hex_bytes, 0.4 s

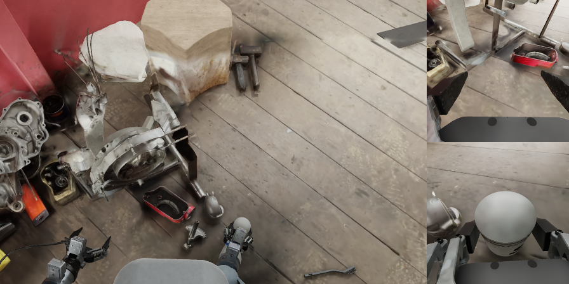R 141 1449 347, 29 60 74, 93 1 -37, 66. L -364 1271 282, 24 56 79, 96 -1 -28, 101. Camera 1500, 2 90 44, 100 -2 0

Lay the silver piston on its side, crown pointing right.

8207F27D07A35A9A5ABF8800800800800800800000
